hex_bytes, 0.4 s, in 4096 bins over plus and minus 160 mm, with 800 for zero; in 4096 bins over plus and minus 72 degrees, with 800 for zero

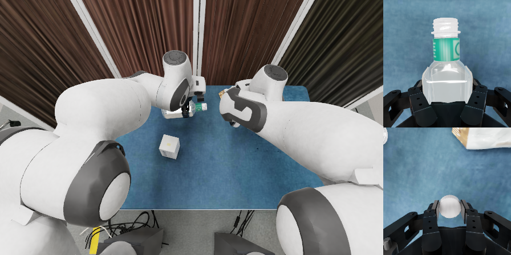R 200 789 356, -12 99 -1, 94 12 32, 34. L -16 801 423, 9 100 1, 6 0 -100, 60. Camera 873, 1 92 38, 100 -1 0

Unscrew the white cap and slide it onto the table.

7F781D97C7857DA807FEA7EF7FE92E7FF79E801C52
